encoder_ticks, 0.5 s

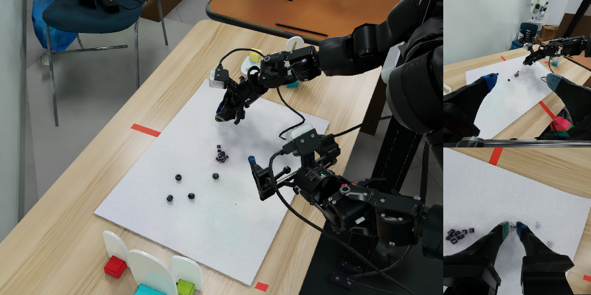R joints 34 7 -29 34 20 8 -23, 429 -108 30, 60 20 -77, 31 -95 -1, 12. L joints 47 -27 -8 119 -21 -28 -7, 215 114 220, 80 -57 -20, -57 -82 8, 95. Camera 58 711 870, 28 -63 -73, -91 -40 0
2438,2131,1718,2432,2274,2139,1783,12,2588,1736,1954,3405,1805,1734,1971,95

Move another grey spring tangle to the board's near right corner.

2391,2169,1725,2555,2286,2134,1729,0,2588,1736,1954,3405,1805,1734,1971,95
